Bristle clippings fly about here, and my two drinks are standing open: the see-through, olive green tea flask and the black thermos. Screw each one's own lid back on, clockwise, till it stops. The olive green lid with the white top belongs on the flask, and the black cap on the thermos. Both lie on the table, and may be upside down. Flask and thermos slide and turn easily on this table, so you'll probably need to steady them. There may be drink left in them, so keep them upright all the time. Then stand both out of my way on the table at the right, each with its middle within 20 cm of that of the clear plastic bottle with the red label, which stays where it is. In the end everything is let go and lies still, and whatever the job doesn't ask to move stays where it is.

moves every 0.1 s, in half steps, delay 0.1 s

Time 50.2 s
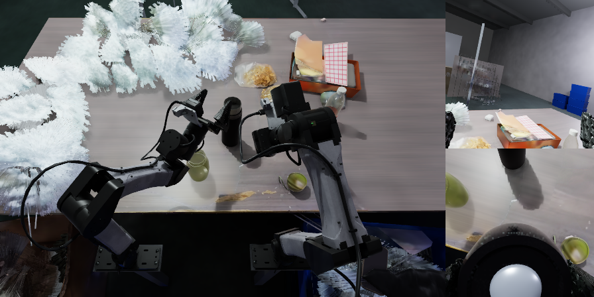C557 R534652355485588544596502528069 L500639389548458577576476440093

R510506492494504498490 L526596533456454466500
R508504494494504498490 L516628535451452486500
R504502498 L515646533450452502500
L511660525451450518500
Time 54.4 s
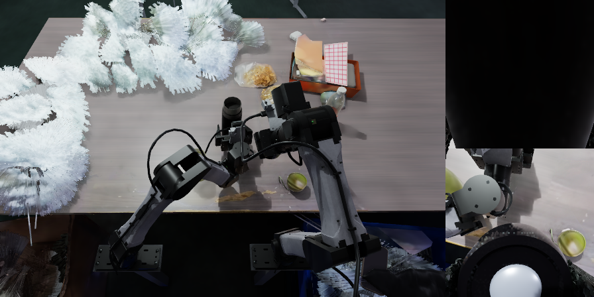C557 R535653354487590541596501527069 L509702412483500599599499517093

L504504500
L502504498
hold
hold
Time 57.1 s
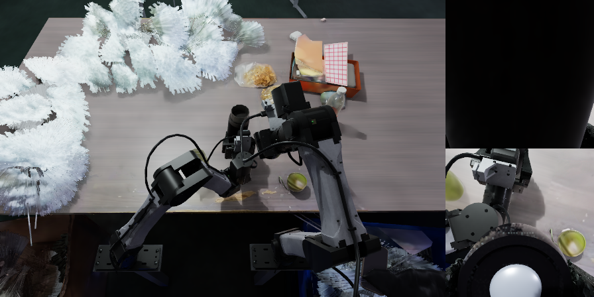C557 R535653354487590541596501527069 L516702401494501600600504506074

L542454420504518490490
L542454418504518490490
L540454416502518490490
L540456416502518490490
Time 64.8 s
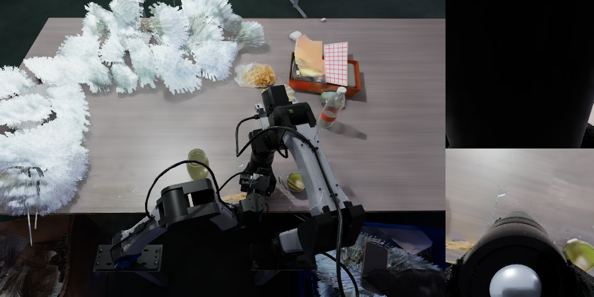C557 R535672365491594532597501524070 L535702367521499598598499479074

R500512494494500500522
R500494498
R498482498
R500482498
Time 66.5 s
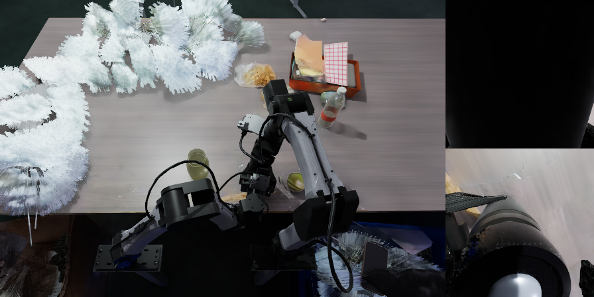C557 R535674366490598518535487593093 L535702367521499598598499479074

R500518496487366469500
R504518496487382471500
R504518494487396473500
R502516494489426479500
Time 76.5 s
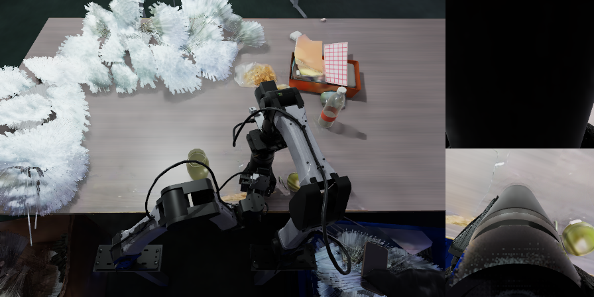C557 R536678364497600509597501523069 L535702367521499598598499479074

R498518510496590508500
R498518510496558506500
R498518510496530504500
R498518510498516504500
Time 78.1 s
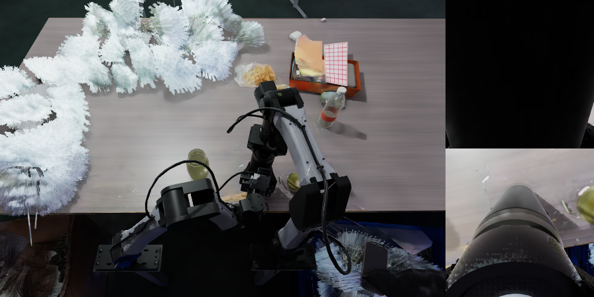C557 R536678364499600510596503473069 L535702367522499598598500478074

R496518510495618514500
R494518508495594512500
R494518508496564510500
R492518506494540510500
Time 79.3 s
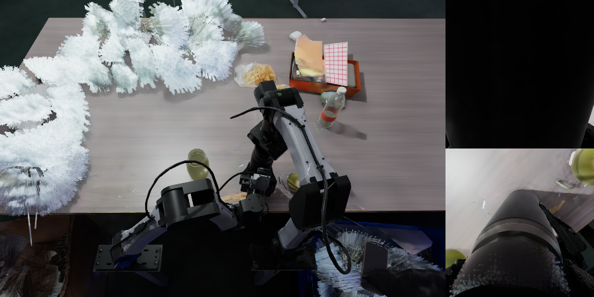C557 R537678365503599511569506428069 L535702367521499598598500479074

R488518501494504508500
R490518502494504508500
R490518502493538512500
R488518501493570516500
R486520501493598518500
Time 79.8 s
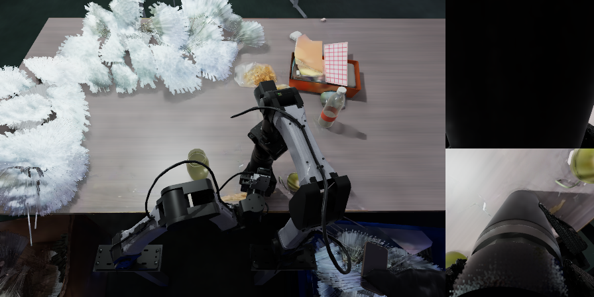C557 R538678365503599511563507423069 L535702367521499598598500479074

R484520499493614522500
R480520499493592524500
R476520499493562522500
R472518501493540522500
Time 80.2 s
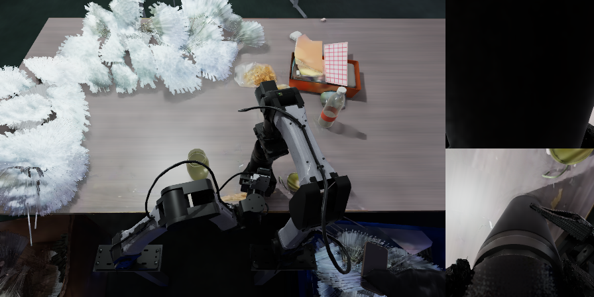C557 R540678365507599511529509405069 L535702367521499598598499479074

R472518501493528520500
R472518503493522520500
R472518503493518520500
R472518503493514520500
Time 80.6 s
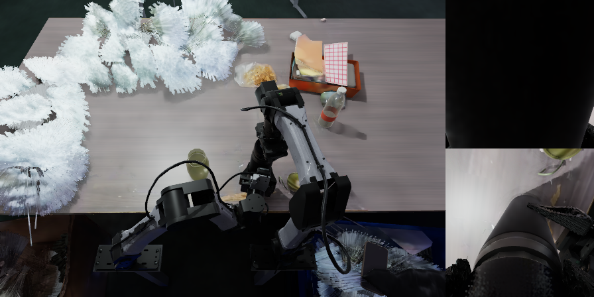C557 R540678365508599511520509402069 L535702367521499598598499479074

R472518503493512520500
R470518503493510518500
R470518503493508518500
R470518503493506518500
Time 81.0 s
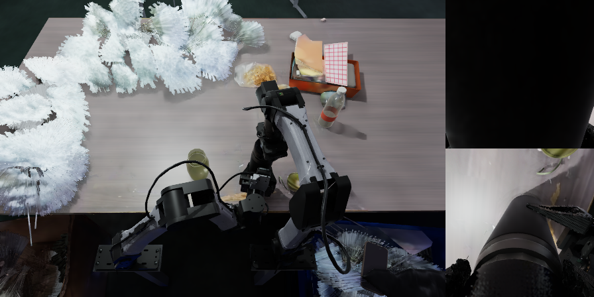C557 R540678365508599510516509402068 L535702367521499598598499479074

R470518503493504518500
R470518503493502518500
R470518503493500518500
R470518503493500518500
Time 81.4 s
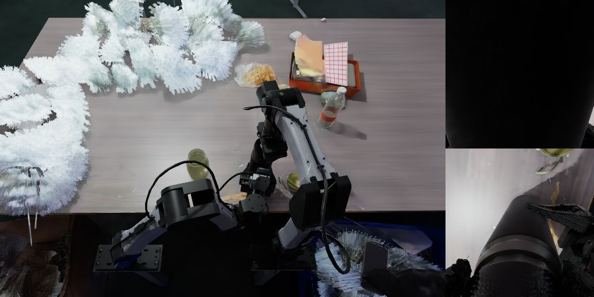C557 R540678364507599510514509401068 L535702367520499598598499480074

R470518503495518518500
R470518503495538520500
R468518503495554522500
R468518505495562522500
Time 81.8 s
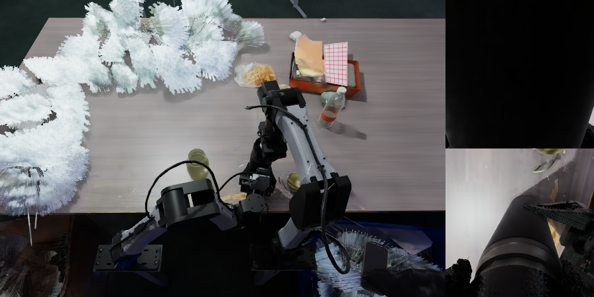C557 R540678364507599510504509401067 L534702367520499598598498480074

R466518506497548522500 L504500500
R466516508497534520500 L504500500
R465516512499520518500 L504500500
R465516512499514518500 L504500500
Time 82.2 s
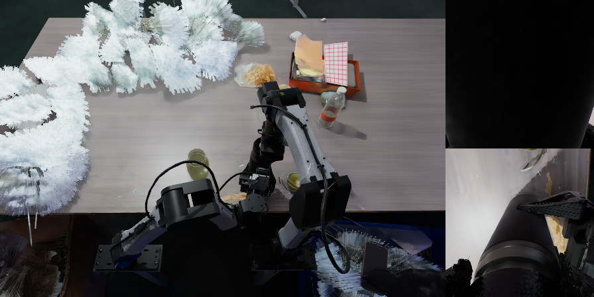C557 R541678363508599507485508401066 L534702367520499598598498480074

R465516514501510518500 L504500500
R465516514501508518500 L504500498
R465514514501508518500 L504500498
R465514514501506518500 L504500500
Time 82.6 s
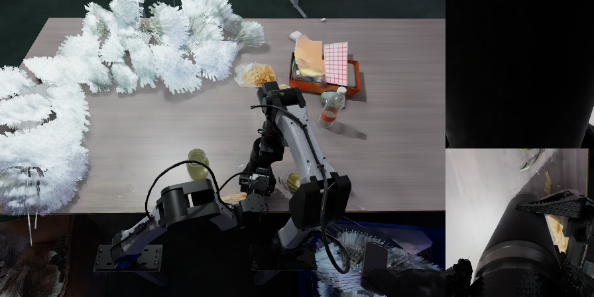C557 R541678363508599507483508402066 L534702367520499598598498480074

R465514514501506518500
R465514514501506518500 L504500500
R465514514501506518500 L504500498
R465514514501506518500 L504500498
R465514514501506518500
R463510514501506518518
R463506514501504518518
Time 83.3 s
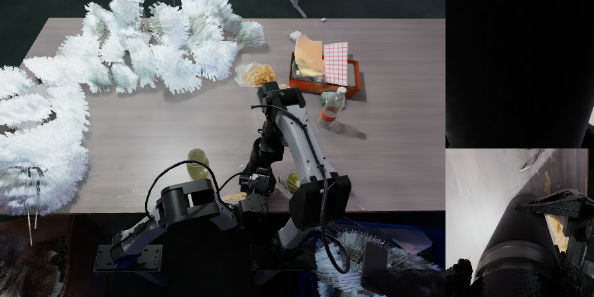C557 R540679363507600507481508402070 L534702367520499598598498480074

R469498513501502514511
R484488503502500506500
R490478502
R494468502506498502500 L496500502
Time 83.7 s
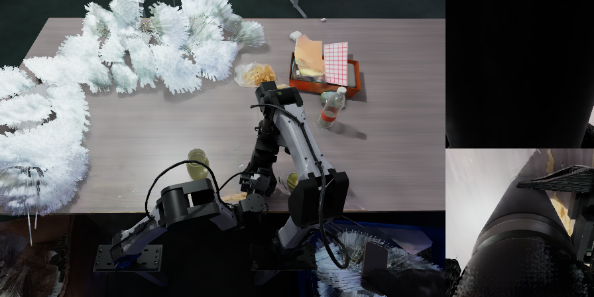C557 R536680365500600507479507403083 L535702367522499598598500478074

R496462502508498502500
R498460500510498500500
R500466498508498500500
R502470496506498498500
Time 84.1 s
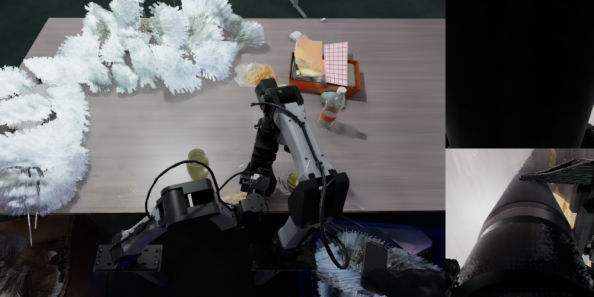C557 R535678366498600509479508403084 L535702367522499598598500478074

R502474494506454494500
R504476494509410488500
R504478494509372484500
R506478494509352480500
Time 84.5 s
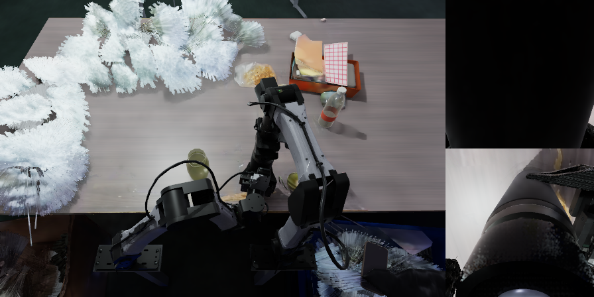C557 R534677366497600509499509400084 L535702367521499598598500479074

R506478496511342480500
R506478496511338478500
R506478498513334479500
R506478498513334479500
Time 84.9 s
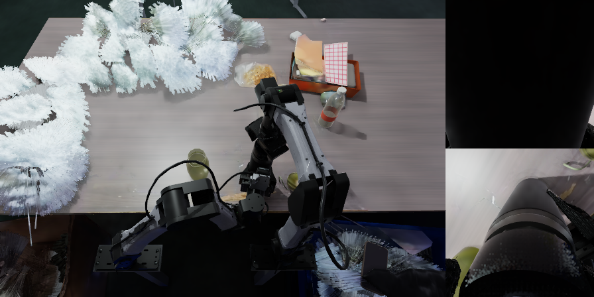C557 R534677366496599510564510424084 L535702367521499598598499479074

R506478498513332479500
R506478498513332479500
R506478498513332479500
R506478498513332479500
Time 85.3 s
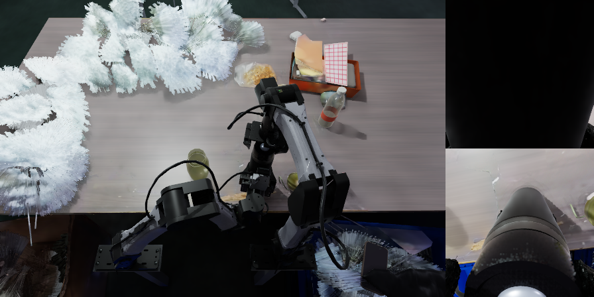C557 R534677366495599509599506489084 L535702367521499598598499479074

R506478498513332479500
R506478498513332479500
R506478496513332479500
R506478496513332479500
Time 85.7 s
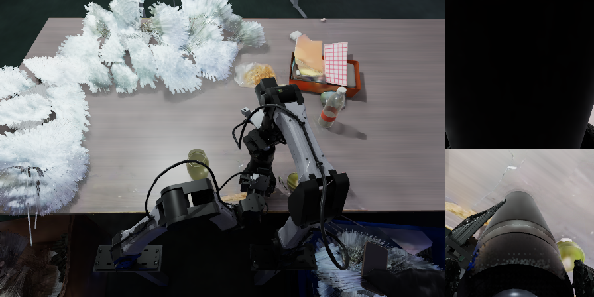C557 R534677366494599508579500561084 L535702367521499598598499479074

R506478496513332479500
R506478496513332479500
R506478496513332479500
R504478496513332479500
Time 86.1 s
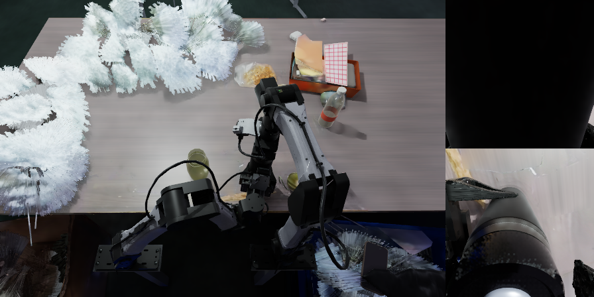C557 R534677366494600507514494599084 L535702367521499598598499479074

R504478496513376485500
R504478496511420488500
R504478496508456494500
R504478496508474496500
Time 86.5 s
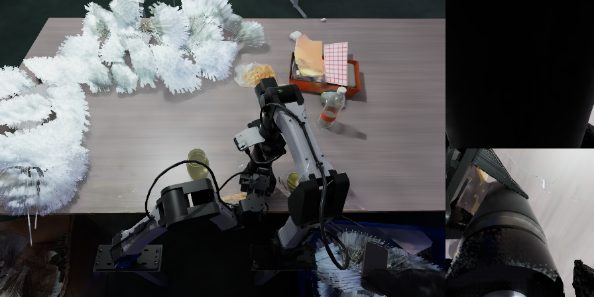C557 R534677366495600506461492592084 L535702367521499598598499479074

R504478496508482496500
R506478496508488496500
R504478496508492498500
R504480496508496498500
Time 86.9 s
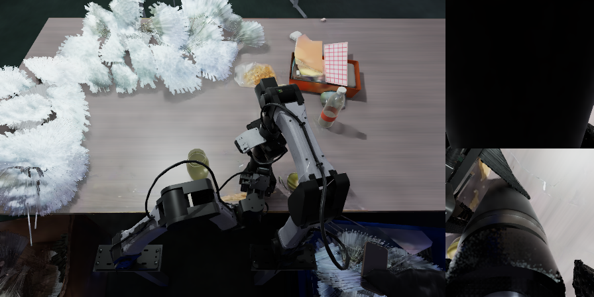C557 R534677366496600507453492588084 L535702367521499598598499479074

R502486496
R500494496
hold
hold
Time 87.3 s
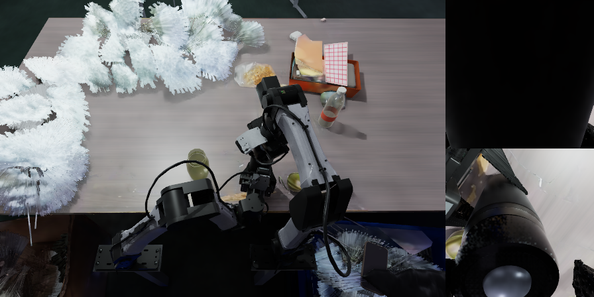C557 R535674365496599511452489587084 L535702367521499598598499479074

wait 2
R500506496494502500500
R502510494492502500500
R502512492490500498500
R502516490488500497500
R502516490488500497500
R502516490488502497500
R502514490488502497500
R502514490488502497500
R502516490488500497495
R502514490488500497495
R502514492490500498490
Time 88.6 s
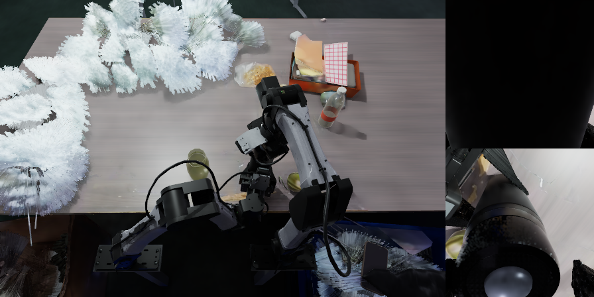C557 R535674365496599510451490587081 L535702367521499598598499479074

R502512494492500500490
R500506496496500500490
R500504500498500500490
R500504502498500500490
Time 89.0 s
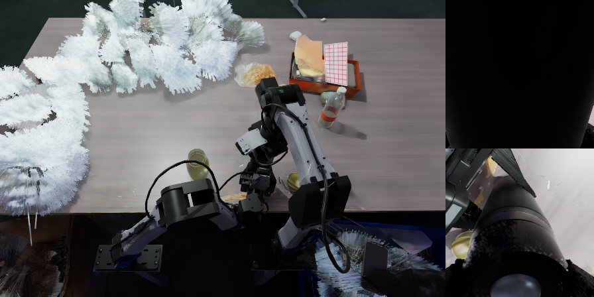C557 R535675364497600506451493587069 L535702367521499598598499479074

R500504502498500500490
R500502502498500500495
R500502502500502500495
R500502502500502500495
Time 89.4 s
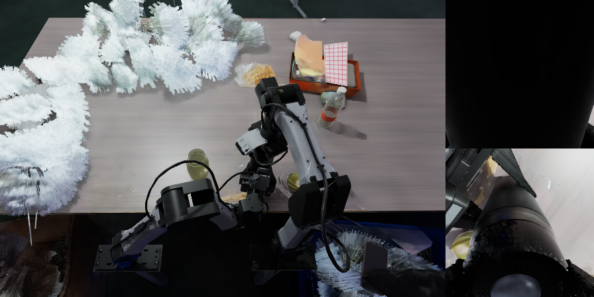C557 R535675364498600506451494587069 L535702367521499598598499479074

R500504502500500500505
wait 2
R500508502
R500514502
R500520502
R500526502
R500526502
R500526502
R500526502
